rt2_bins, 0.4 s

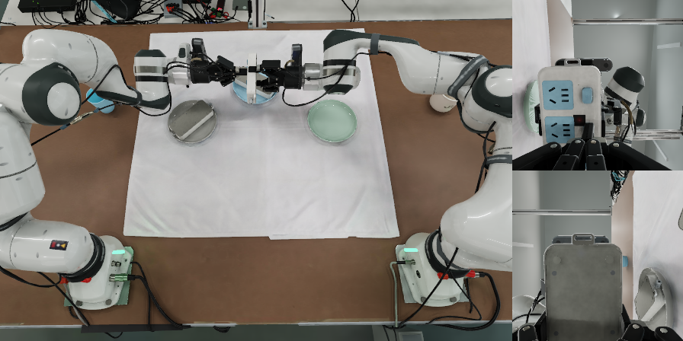R 571 39 185, 8 100 -3, 1 -3 -100, 71. L 573 61 206, -5 -100 3, 0 3 100, 1. Camera -95 18 1033, 36 1 -93, -1 -100 -1

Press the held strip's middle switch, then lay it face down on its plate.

0 128 128 128 128 128 128 167 128 135 128 128 128 128 255
